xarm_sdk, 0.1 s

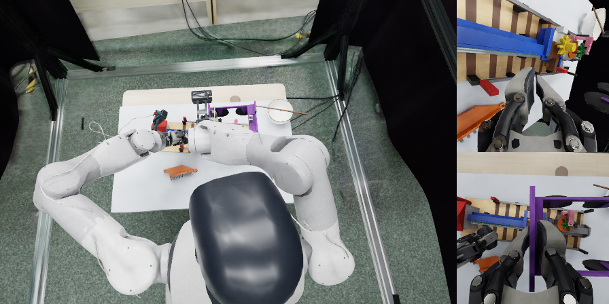R 500 57 249, 68 -2 -73, 1 -100 3, 6. L 486 153 118, 39 -63 -67, 12 -69 72, 0. Camera 9 16 1235, 33 -2 -94, -5 -100 0
right.set_servo_cartesian([499.6, 57.1, 249.0, 177.5, -42.7, 2.1])
right.set_gripper_position(43)
left.set_servo_cartesian([485.7, 152.5, 118.1, 133.1, -10.8, 21.6])
left.set_gripper_position(0)

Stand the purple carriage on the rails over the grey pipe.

right.set_servo_cartesian([512.0, 71.3, 234.0, 179.4, -44.4, -2.7])
right.set_gripper_position(0)
left.set_servo_cartesian([485.9, 152.7, 118.2, 133.1, -10.8, 21.6])
